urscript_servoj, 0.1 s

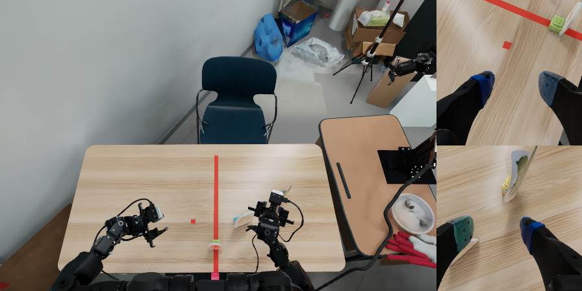R joints -1 32 -14 118 14 -44 -70, 300 -239 198, 61 -28 -74, -36 -93 6, 45. L joints -23 -79 51 98 -47 -43 10, 249 180 190, 25 -64 -73, -93 -38 1, 45. Camera 1 -19 1253, 48 -1 -88, -2 -100 0
servoj([-0.0111, 0.5671, -0.2432, 2.0527, 0.2449, -0.7704, -1.2288]) # right
rq_move(130) # right
servoj([-0.4078, -1.3755, 0.8962, 1.7036, -0.8234, -0.7453, 0.1829]) # left
rq_move(130) # left

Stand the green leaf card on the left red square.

servoj([0.1111, 0.3765, -0.1903, 1.9497, -0.0245, -0.7736, -1.4237]) # right
rq_move(127) # right
rq_move(128) # left
